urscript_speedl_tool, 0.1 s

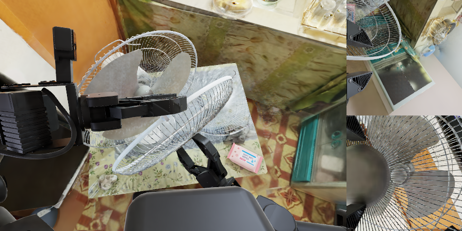R 34 560 136, -60 -10 79, 39 -90 18, 101. L 7 335 154, 93 28 24, 37 -78 -50, 45. Camera 898, 0 94 35, 100 0 0

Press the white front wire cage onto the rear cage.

speedl(in_tool([0.000, 0.000, 0.000, 0.00, 0.00, 0.00]), a=5) # right
rq_move(50) # right
speedl(in_tool([0.040, 0.025, -0.040, 0.06, 0.08, 0.02]), a=5) # left
rq_move(147) # left
